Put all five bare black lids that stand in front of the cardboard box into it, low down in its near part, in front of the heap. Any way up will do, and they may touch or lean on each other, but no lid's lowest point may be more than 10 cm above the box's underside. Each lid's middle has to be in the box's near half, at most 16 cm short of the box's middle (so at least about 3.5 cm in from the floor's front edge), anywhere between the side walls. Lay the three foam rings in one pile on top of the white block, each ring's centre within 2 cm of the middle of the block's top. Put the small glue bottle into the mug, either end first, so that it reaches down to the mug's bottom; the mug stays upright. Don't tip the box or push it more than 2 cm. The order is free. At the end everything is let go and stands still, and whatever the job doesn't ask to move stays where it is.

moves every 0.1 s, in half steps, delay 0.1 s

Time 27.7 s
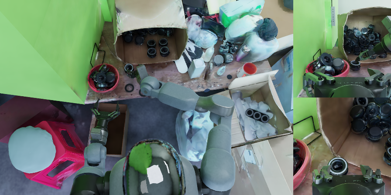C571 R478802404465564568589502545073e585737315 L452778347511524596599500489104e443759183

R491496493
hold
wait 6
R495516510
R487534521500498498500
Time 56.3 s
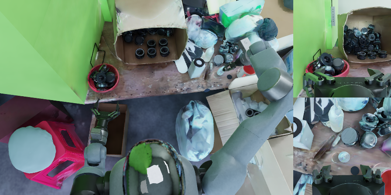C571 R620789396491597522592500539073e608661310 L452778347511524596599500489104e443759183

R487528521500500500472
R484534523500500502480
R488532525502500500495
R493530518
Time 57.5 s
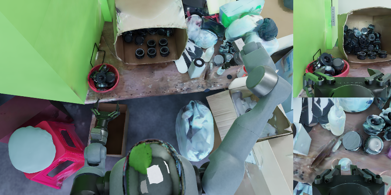C571 R617796401490597522592500540023e603667316 L452778347511524596599500489104e443759183

R502392500
R498430502
R500476502
R500504494
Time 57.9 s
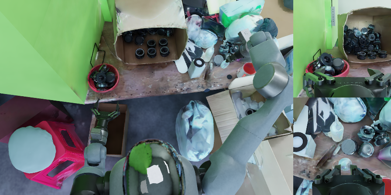C571 R617780402490597523592500539023e604658312 L452778347511524596599500489104e443759183

R502502496
hold
hold
hold
hold
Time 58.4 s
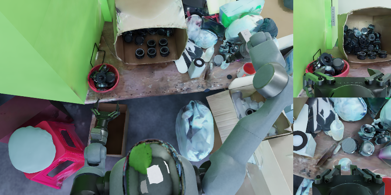C571 R617780402490597522592500539023e604657311 L452778347511524596599500489104e443759183

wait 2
R516470499500502500490
R534440496500506500490
R566424500504508500490
R588428496504510500490
R594462494502510498490
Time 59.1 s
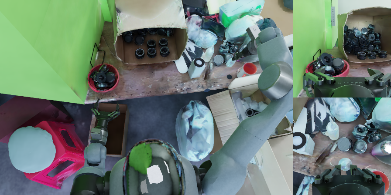C571 R625770400490597522593501536022e605654309 L452778347511524596599500489104e443759183

R582486496502508498490
R572502495500506500490
R552502496e526526494
R542502501502504498490e524522492
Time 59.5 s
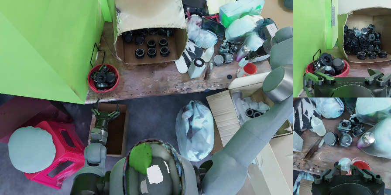C571 R640767398492597522595501531022e609657307 L452778347511524596599500489104e443759183

R532504504
R534506500
R532506498500502500490
R526504500
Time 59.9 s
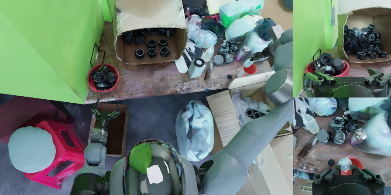C571 R647768398492597523595500530022e612662307 L452778347511524596599500489104e443759183

R522504501502502500490
R518502499
R516502499
R516502501500502500490
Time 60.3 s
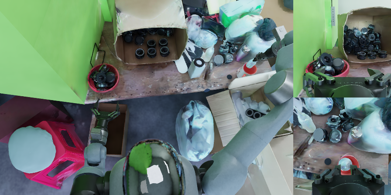C571 R651769398493597523596500529022e613664307 L452778347511524596599500489104e443759183

R518502501
R512500501
R506500502e509502491
Re509500491
